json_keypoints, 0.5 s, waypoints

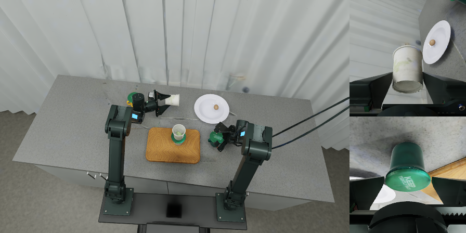R 349 -241 78, 36 42 -83, -76 65 0, 85. L 512 57 199, 45 -88 -16, -34 -1 -94, 58. Camera -150 -9 1169, 50 3 -87, 5 -100 0
{"right": {"points": [305.4, -291.1, 178.3, 388.6, -274.4, 78.5, 308.6, -206.6, 78.3]}, "left": {"points": [457.2, 161.9, 218.5, 498.4, 56.4, 162.7, 525.0, 56.9, 236.0]}}

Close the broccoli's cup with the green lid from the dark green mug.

{"right": {"points": [305.4, -291.1, 178.6, 386.0, -272.6, 78.9, 312.5, -208.9, 78.8]}, "left": {"points": [457.1, 161.8, 218.2, 498.7, 56.4, 163.4, 524.7, 57.0, 234.9]}}
